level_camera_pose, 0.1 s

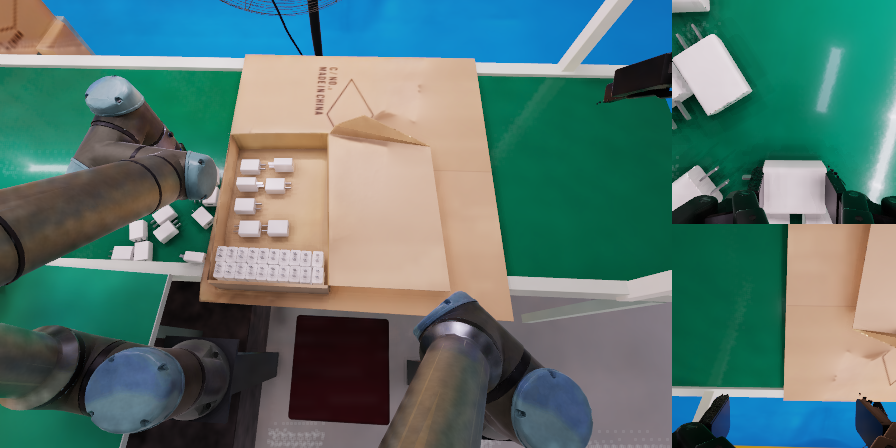R 369 323 290, 3 86 51, -100 1 4, 87. L -375 723 381, 0 100 0, -18 0 98, 44. Camera 750, -2 93 36, 100 2 0
R592581322503586551400501504087 L406681345500600500482500598044

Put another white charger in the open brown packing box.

R592581322503586551400501504088 L406680345500600500482500598004
